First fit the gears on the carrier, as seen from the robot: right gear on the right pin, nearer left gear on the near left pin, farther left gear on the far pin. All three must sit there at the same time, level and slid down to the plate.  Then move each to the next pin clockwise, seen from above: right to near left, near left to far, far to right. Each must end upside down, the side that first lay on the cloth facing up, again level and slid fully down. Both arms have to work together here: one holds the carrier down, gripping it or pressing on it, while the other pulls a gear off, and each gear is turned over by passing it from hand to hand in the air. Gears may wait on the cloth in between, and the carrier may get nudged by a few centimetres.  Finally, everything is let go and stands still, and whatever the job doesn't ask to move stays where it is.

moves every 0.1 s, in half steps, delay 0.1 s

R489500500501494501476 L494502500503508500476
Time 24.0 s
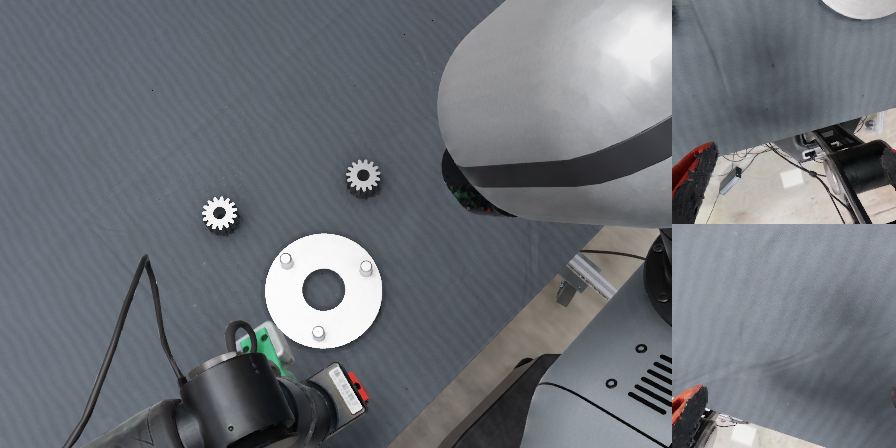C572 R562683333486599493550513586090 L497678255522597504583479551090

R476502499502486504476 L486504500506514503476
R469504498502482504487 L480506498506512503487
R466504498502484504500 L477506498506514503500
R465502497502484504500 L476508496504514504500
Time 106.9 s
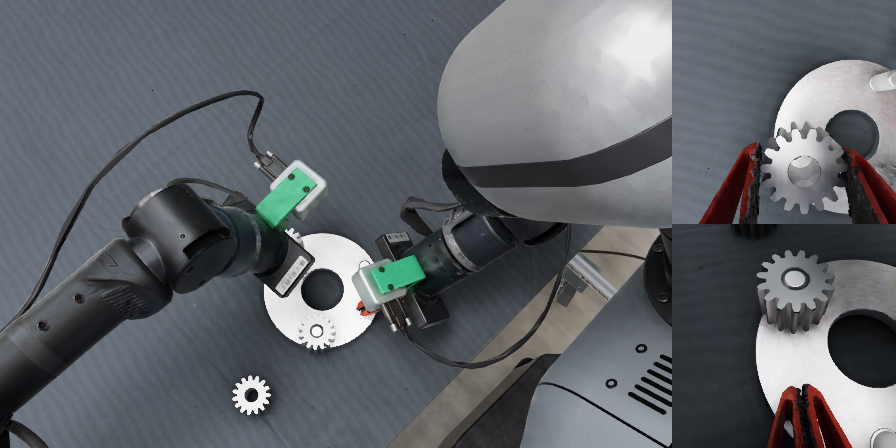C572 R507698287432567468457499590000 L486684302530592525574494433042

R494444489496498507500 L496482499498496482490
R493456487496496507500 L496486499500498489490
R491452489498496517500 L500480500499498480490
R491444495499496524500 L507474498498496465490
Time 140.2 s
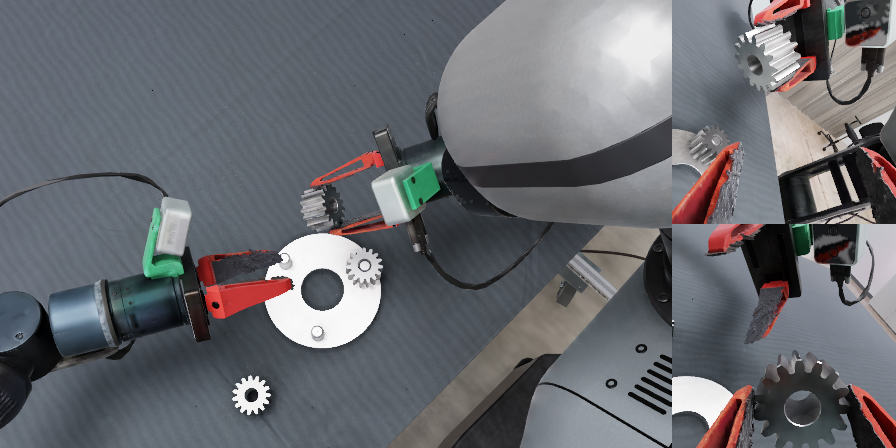C572 R496662306408529475464454581042 L486662289595515529529424442062

R496510499502498480490 L485514478501500523500
R496512499502498480490 L485516478499500524500
R494510497501498482490 L485516478502500524500
R494512497501498482490 L487514479502500524500
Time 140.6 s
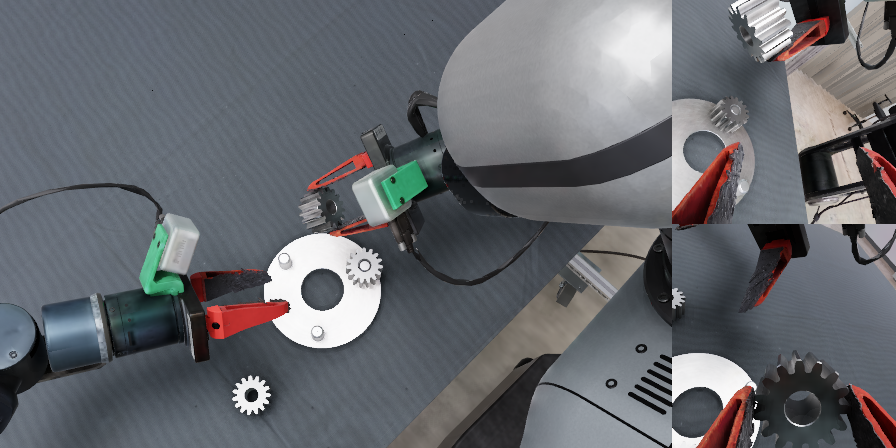C572 R496666306413543475457459581042 L485666285591530528541431441062

R492512500502498480490 L487514479499500524500
R490514502502500480490 L485514478502500524500
R490514502502500480490 L484514479502500524500
R493516499501498479490 L485514478501500523500
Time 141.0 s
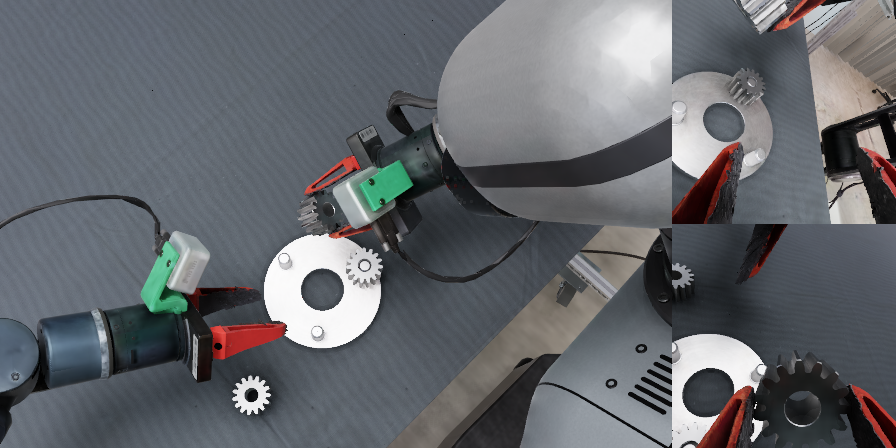C572 R495668307420554476452464580042 L483669281586543527550438439062

R492514503501498482490 L487514479502500524500
R492514503501500482490 L487516479502500524500
R493518504502500480490 L485514478502500524500
R490516502502500480490 L487514479501500523500
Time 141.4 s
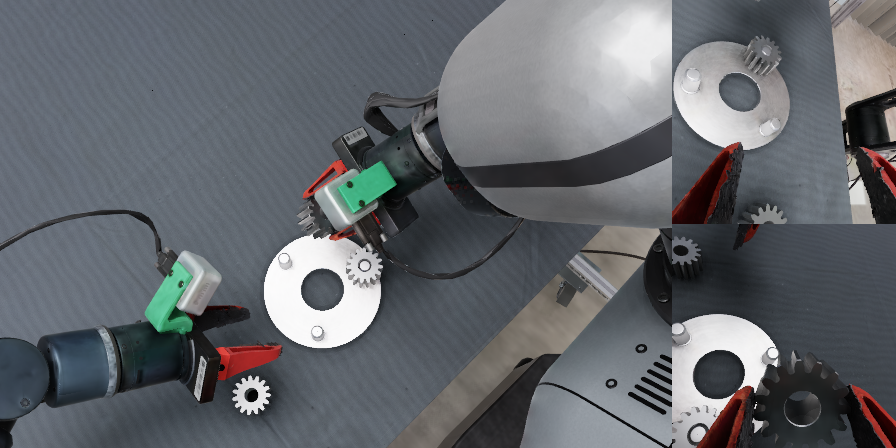C572 R495672307430567475446472579042 L481674276577559526560449438062

R492516503501500479490 L488514478501500523500
R492514500501500479490 L488514478502500524500
R492516503502500480490 L488514478502500524500
R492516503502500480490 L488514478501500523500
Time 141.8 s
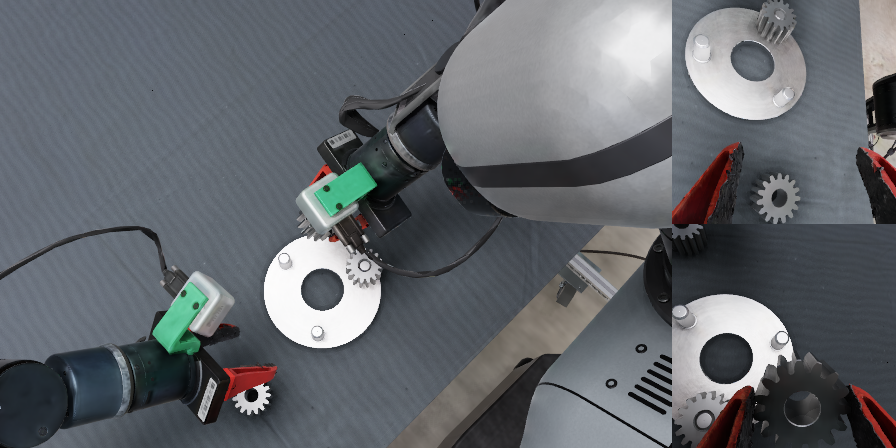C572 R495676307441577476442480579042 L479677272566571525567461437062

R493516502502500477490 L489514476501502523500
R492516503504498479490 L489516476501502523500
R490514502502498480490 L491516475501500523500
R493516502501500479490 L492518473499502521500
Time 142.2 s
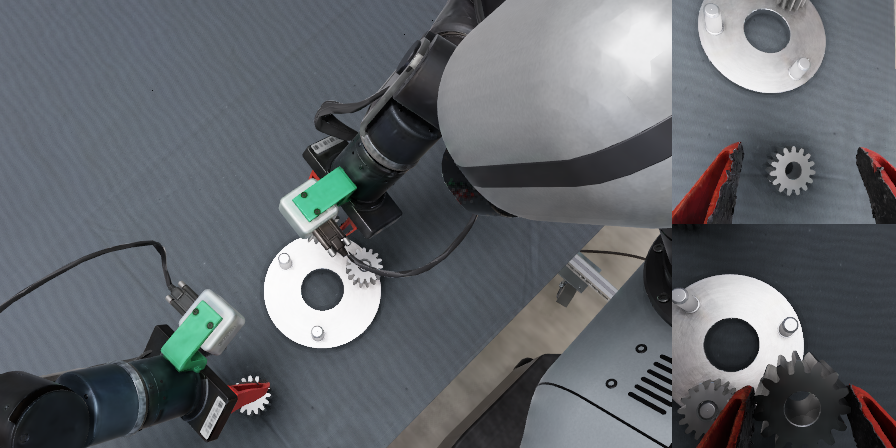C572 R495679308454586477439488578042 L476680269553581526572474436062

R492516503502500480490 L494518472499502521500
R493510502501500487490 L495512482499500513500
R494508500500500489490 L498510482499500510500
R496510502501500484490 L492512482499500516500
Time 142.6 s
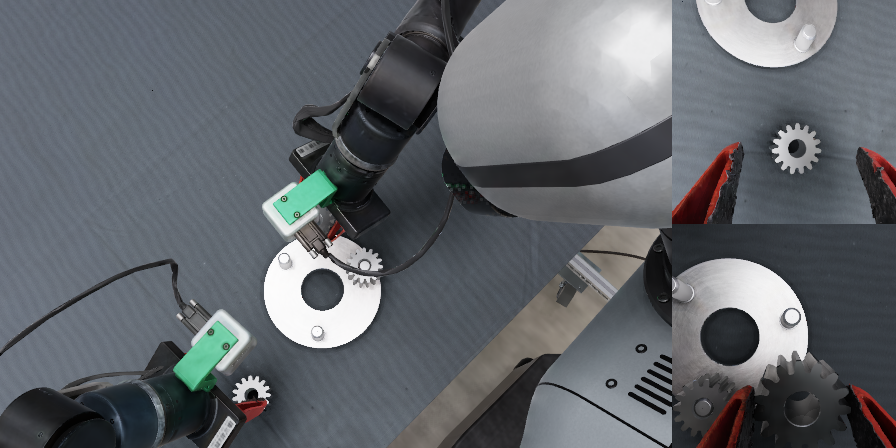C572 R494682308464591477437495578042 L475683265542587526574484435062

R493510502501502484490 L497512480500500514500
R493508499501502490490 L498512482499500513500
R493508499 L495512482497500511500
R494508497 L498510484499502510500
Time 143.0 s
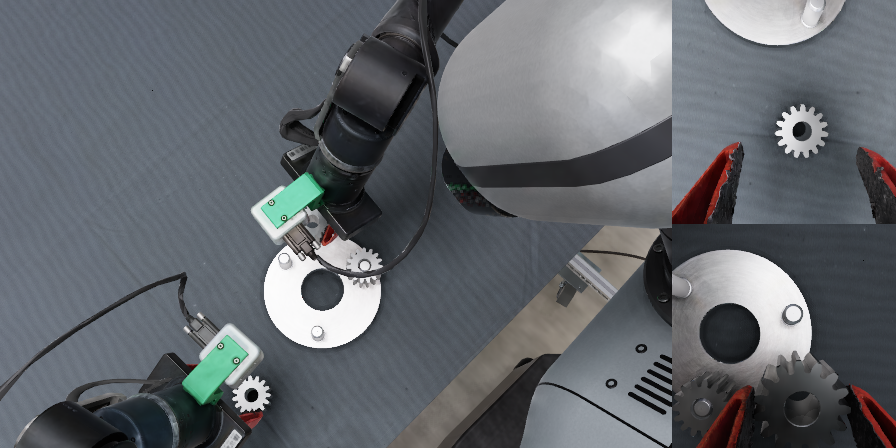C572 R493684309471593479438499578042 L473685262533591526575492434062

R497510497498500496490 L497510486499500510500
R500508497 L500508489499498507500
R498506496 L501508493
R497508494 L501510493499500504500
